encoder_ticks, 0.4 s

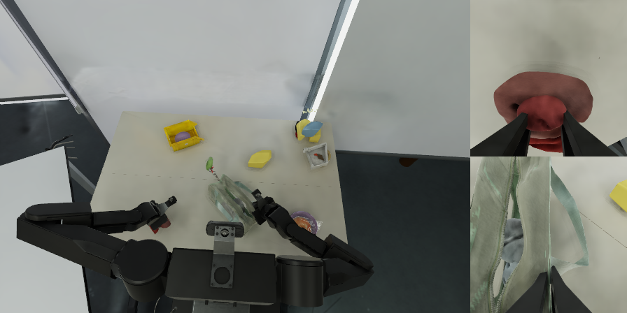R joints -16 43 52 -129 -36 -19 55, 320 -94 146, 52 50 -69, 70 -72 0, 3. L joints 70 -73 -118 131 52 25 -53, 254 298 109, 24 0 -97, -72 -67 -18, 27. Camera -92 -28 1243, 50 2 -86, 7 -100 1
1864,2538,2636,578,1640,1836,2674,3,2843,1220,707,3542,2641,2332,1441,27

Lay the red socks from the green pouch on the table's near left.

1864,2538,2636,578,1640,1836,2674,0,2785,1213,738,3510,2621,2328,1468,16
